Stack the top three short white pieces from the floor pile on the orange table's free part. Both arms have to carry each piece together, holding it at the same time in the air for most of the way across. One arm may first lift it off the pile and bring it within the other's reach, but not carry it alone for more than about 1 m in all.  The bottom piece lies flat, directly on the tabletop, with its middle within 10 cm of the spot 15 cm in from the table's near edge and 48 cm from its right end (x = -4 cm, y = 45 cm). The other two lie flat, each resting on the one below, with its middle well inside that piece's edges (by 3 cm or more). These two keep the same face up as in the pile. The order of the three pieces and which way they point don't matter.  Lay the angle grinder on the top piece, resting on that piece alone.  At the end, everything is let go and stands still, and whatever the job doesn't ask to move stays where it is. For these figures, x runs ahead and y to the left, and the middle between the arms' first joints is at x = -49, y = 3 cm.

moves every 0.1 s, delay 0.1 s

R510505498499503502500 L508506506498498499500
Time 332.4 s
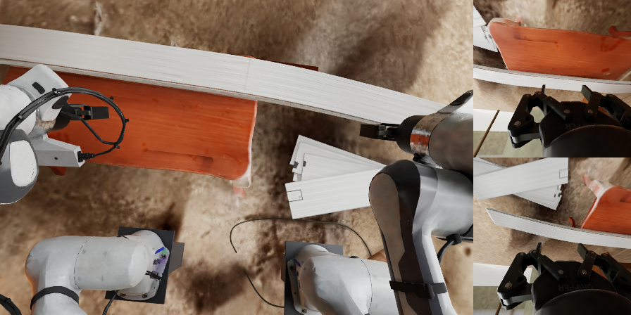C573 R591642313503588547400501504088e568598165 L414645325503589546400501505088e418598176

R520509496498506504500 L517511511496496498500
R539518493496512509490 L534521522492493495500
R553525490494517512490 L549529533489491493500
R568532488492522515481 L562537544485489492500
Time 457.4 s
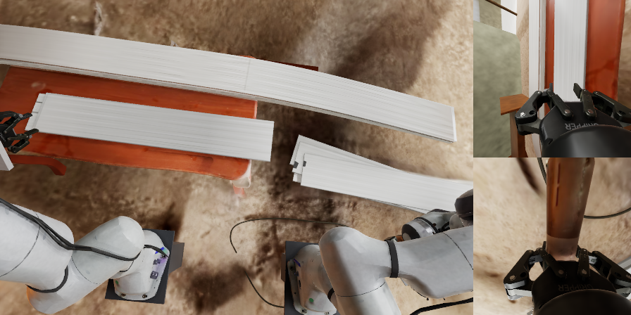C573 R679806234500600500451500587066e647639252 L328703344536560571492578438055e390585266

R487349548501512500490
R480354554501517500490
R476362557501519500490
R474371560502520501490
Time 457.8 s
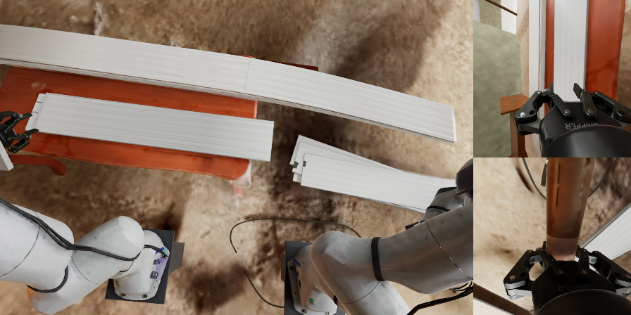C573 R682771248500600498460502592066e628611264 L328703344536560571492578438055e390585266

R475377561503521500490
R475383564504521500490
R475387566505522500490
R468397569506522500490
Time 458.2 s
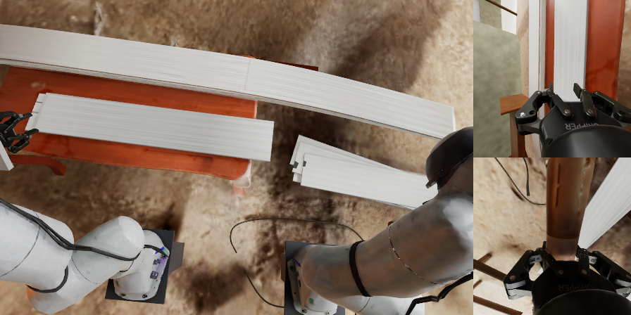C573 R679740265501600494478506597066e602590266 L328703344536560571492578438055e390585266

R471425554507517501490
R468435554508516501490
R474454538507513502490e499475422
R470450547506513502490e510481413
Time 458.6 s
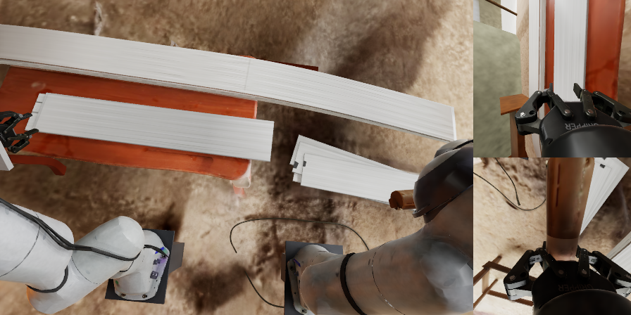C573 R672719282502600494494506600066e588578252 L328703344536560571492578438055e390585266

R478459540508510502490
R471448557508511501490
R460445571508508501490
R448441584506506501490
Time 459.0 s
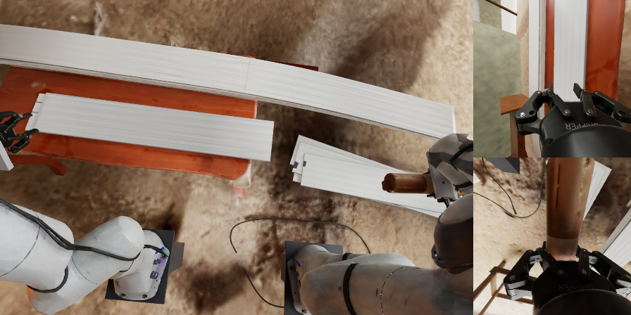C573 R663712293501600495504505600066e588575239 L328703344536560571492578438055e390585266

R438443593506503501490
R434447594505502500490
R432455590503501499490
R430461586502502499490
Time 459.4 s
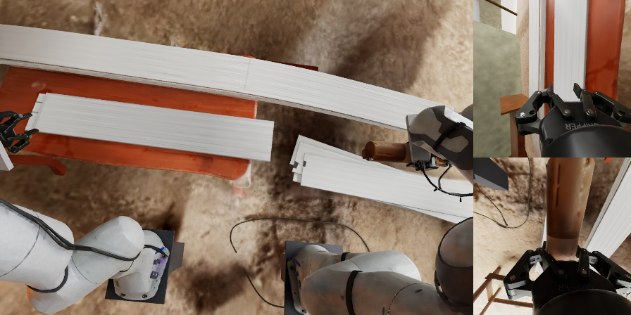C573 R643702317500600498505502600066e586574235 L328703344536560571492578438055e390585266

R429467585502503499490
R430472585501503499490
R429474585501503498490
R427475585500503497490
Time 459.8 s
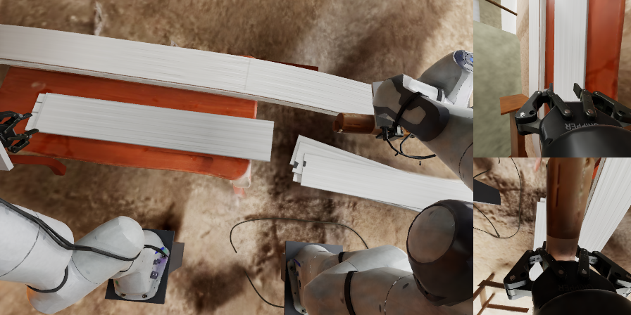C573 R619698340498600500505500600066e580575244 L328703344536560571492578438055e390585266

R423475582500503497490
R419473580501503498490
R414472574501503498490
R411470568502503499490
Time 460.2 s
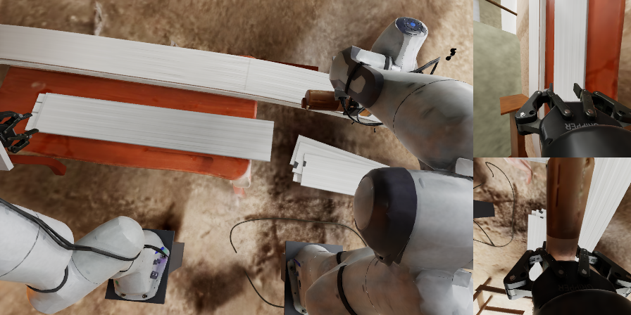C573 R594699361499600498505502600066e568579258 L328703344536560571492578438055e390585266

R406470557502503499490e472515521
R402469547502503499490e474513516
R399470528502504499490
R398469512502505499490
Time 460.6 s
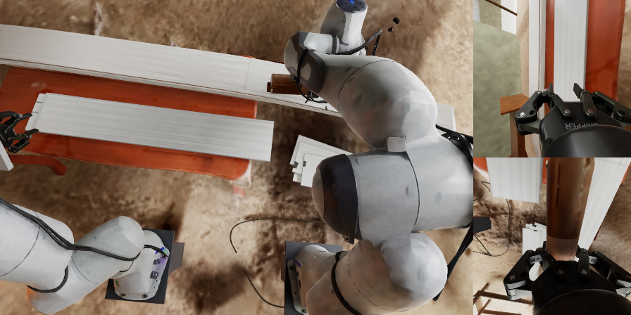C573 R564700376500600498505502600066e558585267 L328703344536560571492578438055e390585266

R401470488502505499490
R405471469502505499490
R410473454502505499490
R415474444502505499490
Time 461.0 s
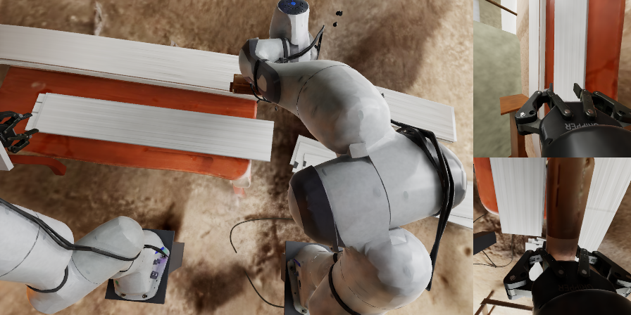C573 R532702373500600498507503600066e549587266 L328703344536560571492578438055e390585266

R418480442503504499490
R419486443504504500490
R427495455505503500490
R435503466505503500490
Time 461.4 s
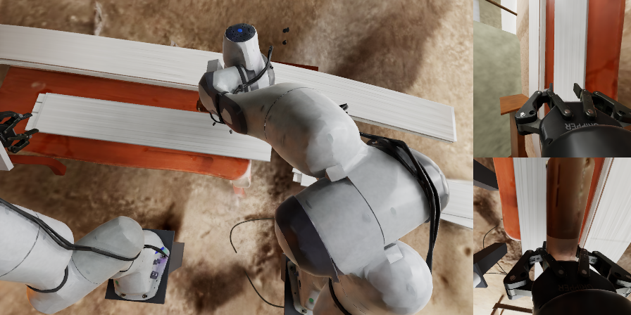C573 R504706356500600496509504600066e543586260 L328703344536560571492578438055e390585266

R449505480504503500490
R460506493504503500490
R472500503504503500490
R478493508504503501490
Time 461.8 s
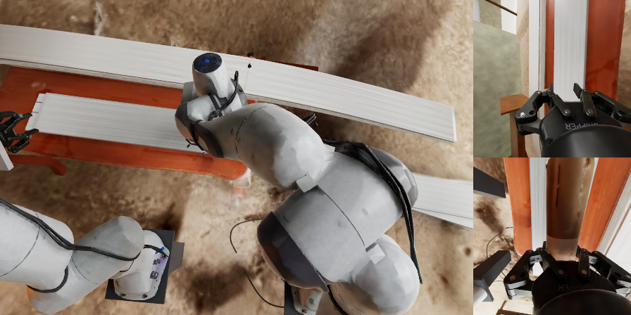C573 R488716345501600497509503600066e537588258 L328703344536560571492578438055e390585266

R484482511504503501490
R487473511504504502490
R489468510503504502490
R490466509503503502490
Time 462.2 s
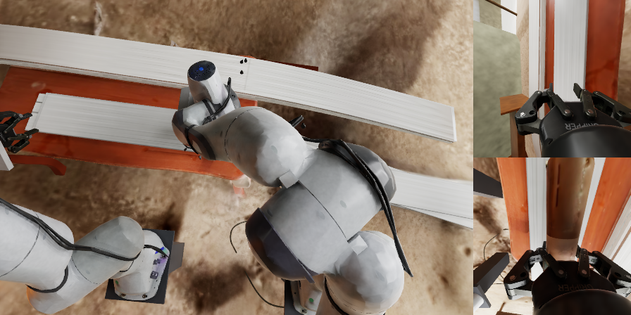C573 R485721346502600497509502600066e533591260 L328703344536560571492578438055e390585266

R491466508503503502490
R492468507503503502490
R493468506502503502490
R493469506502503502490
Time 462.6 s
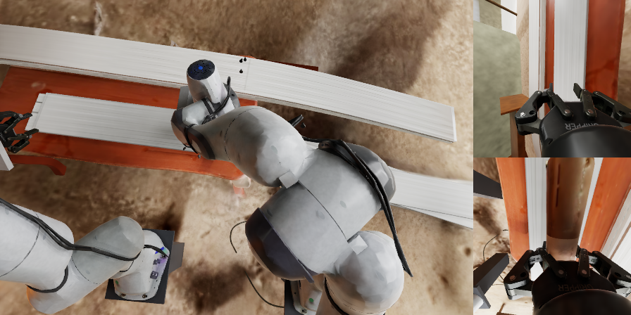C573 R485721346502600498509502600066e533591260 L328703344536560571492578438055e390585266

R493479504502503502490
R493489503502502501490
R493496503503502501490
R493501504503502501490
R493500505503502502490
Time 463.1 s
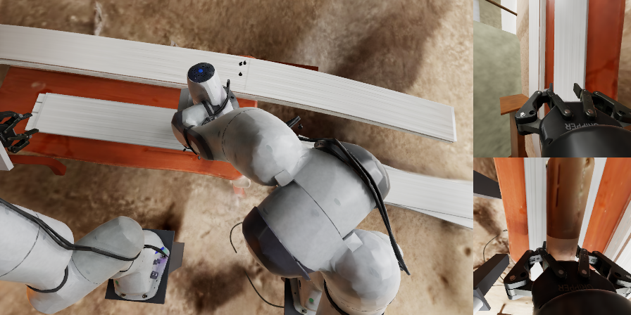C573 R484725346502600498509502600066e532593261 L328703344536560571492578438055e390585266

R494498506503502502490
R494493507503502502490
R495497507503502502490
R495500507503501502490
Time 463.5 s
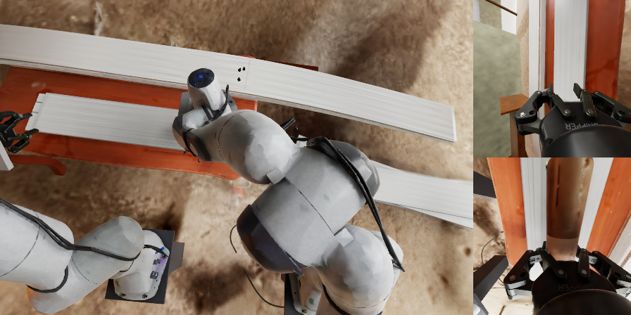C573 R484729345502600498510502599066e530594262 L328703344536560571492578438055e390585266

R495504507503501502490
R495504507503501502522
R495504506503501502522
R495504506503501502522
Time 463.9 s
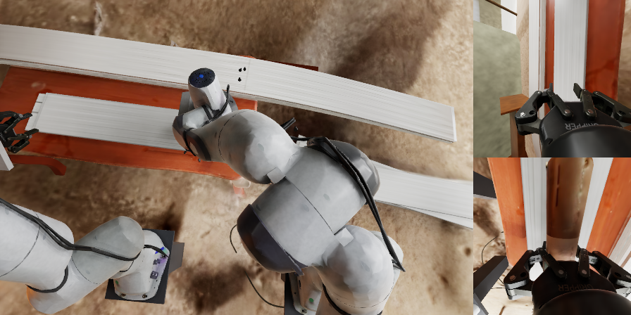C573 R484729346501600498510502599068e530594262 L328703344536560571492578438055e390585266

R496504505502501501518
R500504501501501499506
R501503501
R501502501
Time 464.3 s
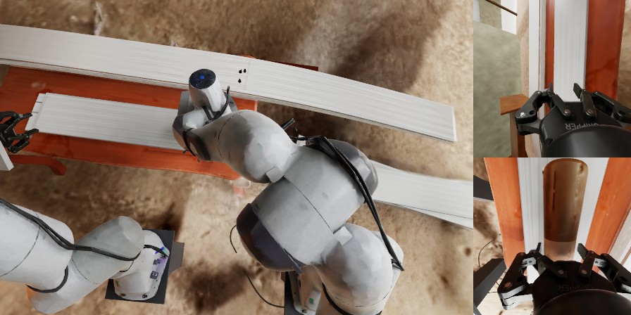C573 R483729347500600500510500599088e530595263 L328703344536560571492578438055e390585266

hold
R501502500
R501502500
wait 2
R501492500
R501482501
R501461500
R503441499
R505423496
R506412493
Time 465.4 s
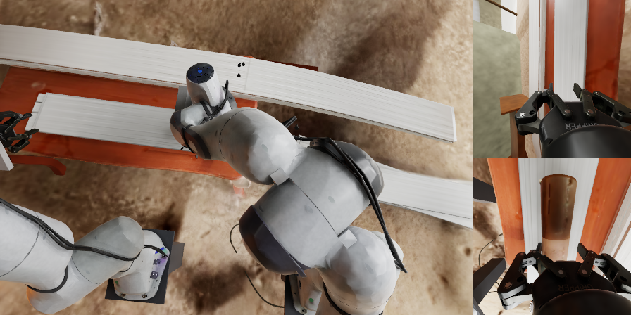C573 R481722349499600501510499600088e532593261 L328703344536560571492578438055e390585266

R507433492
R509459491
R510484492499501497500
R510499494499501496500
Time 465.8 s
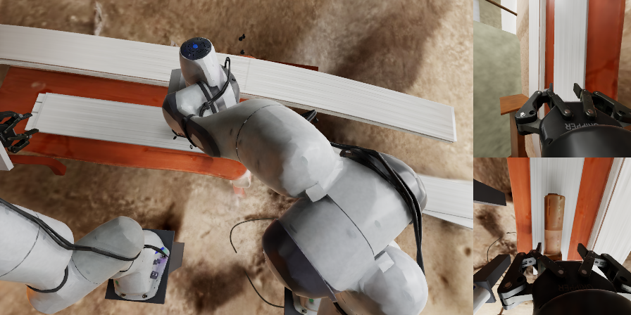C573 R480702349497600500510500600088e539586256 L328703344536560571492578438055e390585266

R510503494500501496500
R509502495500501496500
R509500496500501496500
R508500496500501497500
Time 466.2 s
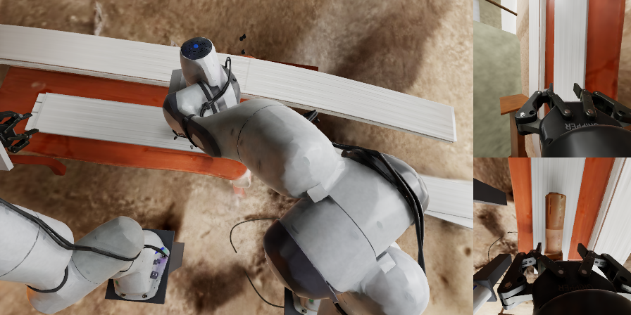C573 R481702348497600500510500599088e539586256 L328703344536560571492578438055e390585266

R508499497500501497500
R508499497500501497500
R508499497500501497500
R508499497500501497500
R508499497500501497500
R507499496500501497500
R505499496
R503499496
R502498497
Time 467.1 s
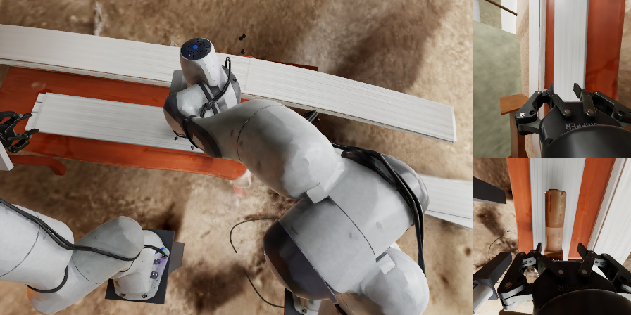C573 R482703348500600500511500599088e539586255 L328703344536560571492578438055e390585266

R502498498
R502498498
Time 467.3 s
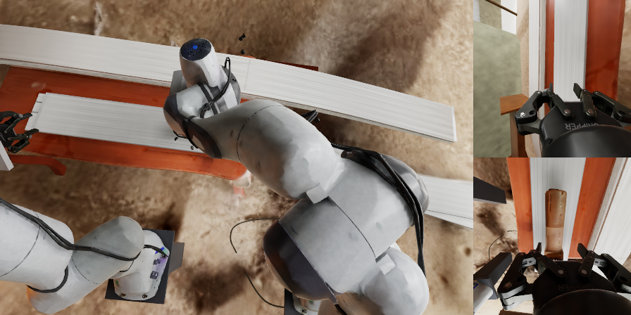C573 R482703348500600500511500599088e539586255 L328703344536560571492578438055e390585266

done
